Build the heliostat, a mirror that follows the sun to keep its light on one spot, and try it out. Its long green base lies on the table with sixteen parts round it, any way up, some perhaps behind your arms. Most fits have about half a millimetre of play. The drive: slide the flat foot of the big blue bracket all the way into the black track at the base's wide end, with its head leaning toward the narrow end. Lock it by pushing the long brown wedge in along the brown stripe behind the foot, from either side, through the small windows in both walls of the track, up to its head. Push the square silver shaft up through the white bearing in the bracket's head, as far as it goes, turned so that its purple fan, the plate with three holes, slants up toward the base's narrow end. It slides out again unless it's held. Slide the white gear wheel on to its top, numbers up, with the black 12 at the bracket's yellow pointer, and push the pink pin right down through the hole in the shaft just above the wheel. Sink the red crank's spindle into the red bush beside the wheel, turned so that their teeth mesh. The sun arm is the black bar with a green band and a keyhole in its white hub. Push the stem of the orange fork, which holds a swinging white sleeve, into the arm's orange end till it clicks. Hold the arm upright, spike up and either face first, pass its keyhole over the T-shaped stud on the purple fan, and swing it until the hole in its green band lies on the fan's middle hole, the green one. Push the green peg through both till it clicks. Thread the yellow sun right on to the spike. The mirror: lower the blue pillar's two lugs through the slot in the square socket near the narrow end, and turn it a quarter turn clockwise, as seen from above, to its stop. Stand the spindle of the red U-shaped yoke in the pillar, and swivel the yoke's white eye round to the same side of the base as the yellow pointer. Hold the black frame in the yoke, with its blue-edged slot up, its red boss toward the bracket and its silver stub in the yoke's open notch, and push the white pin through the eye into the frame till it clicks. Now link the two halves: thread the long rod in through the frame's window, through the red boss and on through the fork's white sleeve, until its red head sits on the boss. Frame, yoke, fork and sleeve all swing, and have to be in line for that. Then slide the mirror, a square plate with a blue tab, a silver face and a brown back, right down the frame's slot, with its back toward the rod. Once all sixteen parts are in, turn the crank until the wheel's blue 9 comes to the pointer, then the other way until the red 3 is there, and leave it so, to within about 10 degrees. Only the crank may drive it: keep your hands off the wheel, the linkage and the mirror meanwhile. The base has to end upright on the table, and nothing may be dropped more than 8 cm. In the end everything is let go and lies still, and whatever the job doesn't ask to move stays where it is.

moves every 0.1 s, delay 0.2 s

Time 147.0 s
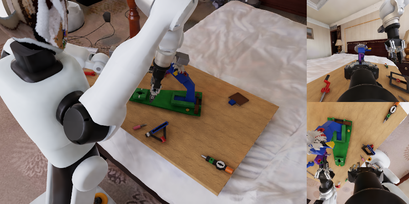C544 R495687443479598497504498400029e508551379 L510679490598501481481500402008e350650504

R477525491502482492500e504508515
R478526492502483492500e511513515
R476524493502486495500
R483517493501489496500
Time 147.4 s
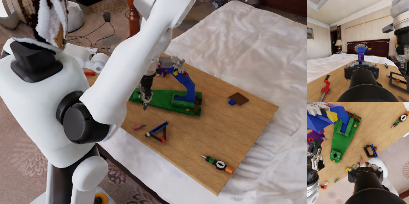C544 R487696441493600498528500404029e509553384 L510679490598501481481500402008e350650504

R490515494500493498500e514515509
R493515497500496499500e523521506
R491514497500497500500
R493511497
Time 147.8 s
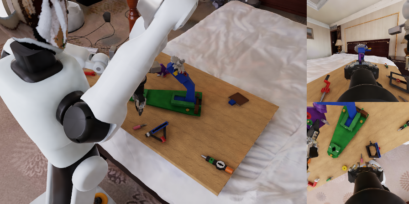C544 R484702440498600499539500408029e511556388 L510679490598501481481500402008e350650504

R495509498500498500500e515516503
R496508498500498499500e519519501
R494508498
R495508497500498500500
